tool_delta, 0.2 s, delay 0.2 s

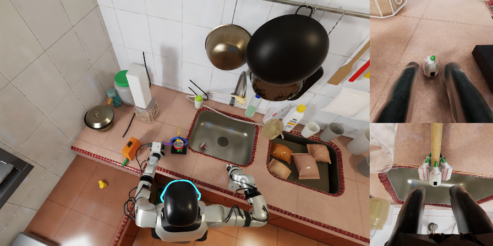R 283 1048 369, 8 83 56, -99 1 13, 27. L -137 1111 549, 15 37 92, 99 0 -16, 28. Camera 1131, 1 84 54, 100 -2 0

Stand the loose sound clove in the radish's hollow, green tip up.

R500500500500500500499 L501499507500499501499
